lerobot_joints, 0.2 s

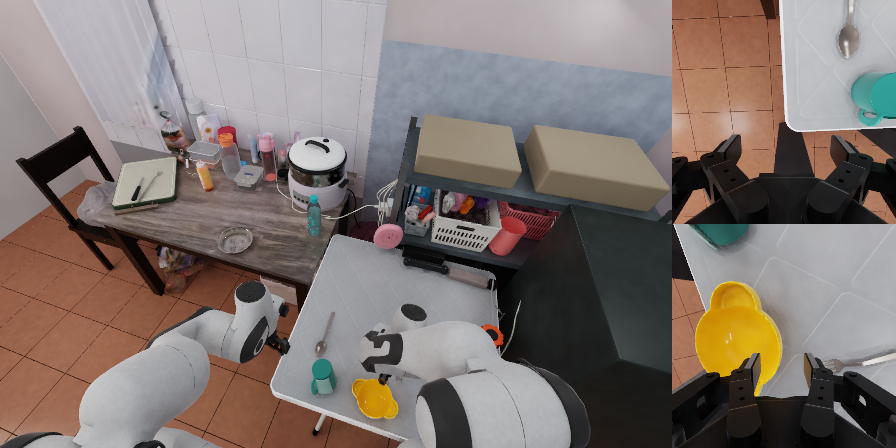R joints -40 0 51 -160 14 151 -109, 326 -173 106, -17 9 -98, 87 -44 -19, 42. L joints -14 -25 7 -166 5 141 -41, 333 208 208, 0 0 -100, -26 -97 0, 85. Camera -47 -11 1188, 69 4 -72, 10 -99 3
{"right_j1.pos": -40.0, "right_j2.pos": 0.4, "right_j3.pos": 51.0, "right_j4.pos": -160.3, "right_j5.pos": 13.7, "right_j6.pos": 150.9, "right_j7.pos": -109.3, "right_grip.pos": 49, "left_j1.pos": -13.7, "left_j2.pos": -25.1, "left_j3.pos": 7.4, "left_j4.pos": -166.0, "left_j5.pos": 5.0, "left_j6.pos": 141.0, "left_j7.pos": -40.8, "left_grip.pos": 100}

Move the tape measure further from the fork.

{"right_j1.pos": -40.2, "right_j2.pos": 1.9, "right_j3.pos": 50.7, "right_j4.pos": -160.5, "right_j5.pos": 11.7, "right_j6.pos": 152.3, "right_j7.pos": -108.0, "right_grip.pos": 49, "left_j1.pos": -13.7, "left_j2.pos": -25.1, "left_j3.pos": 7.4, "left_j4.pos": -166.0, "left_j5.pos": 5.0, "left_j6.pos": 141.0, "left_j7.pos": -40.8, "left_grip.pos": 100}
